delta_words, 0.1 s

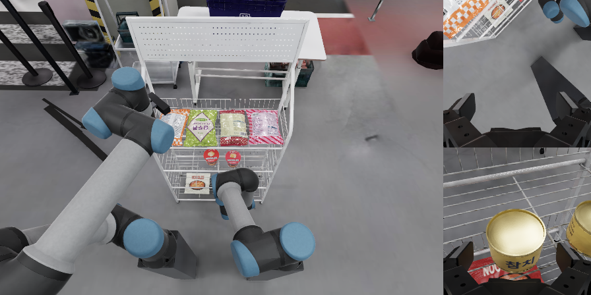R 80 1535 699, 29 57 77, 93 0 -36, 85. L -255 720 477, -2 100 -1, 72 1 -69, 85. Camera 1033, 0 85 53, 100 0 0

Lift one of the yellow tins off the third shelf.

R right 4 down 8 away 9 tipaway 0 L right 0
